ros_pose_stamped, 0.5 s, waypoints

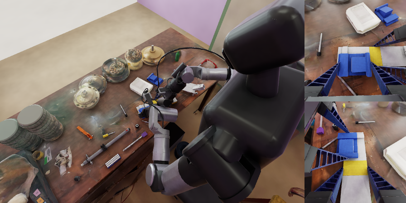R 396 -30 15, 26 66 -70, 93 -36 0, 70. L 399 48 37, 58 -22 -78, -36 -93 0, 96. Camera 49 386 910, 37 -39 -85, -72 -69 0
right_pose: {position: {x: 0.3959, y: -0.0302, z: 0.0145}, orientation: {x: -0.761, y: -0.523, z: -0.317, w: 0.217}}
right_gripper: {position: 0.0699}
left_pose: {position: {x: 0.3988, y: 0.0475, z: 0.0373}, orientation: {x: 0.928, y: -0.173, z: 0.325, w: 0.060}}
left_gripper: {position: 0.0961}

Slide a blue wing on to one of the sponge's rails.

right_pose: {position: {x: 0.3959, y: -0.0301, z: 0.0147}, orientation: {x: -0.761, y: -0.523, z: -0.317, w: 0.217}}
right_gripper: {position: 0.0281}
left_pose: {position: {x: 0.4119, y: 0.0425, z: 0.0375}, orientation: {x: 0.927, y: -0.175, z: 0.326, w: 0.061}}
left_gripper: {position: 0.0556}
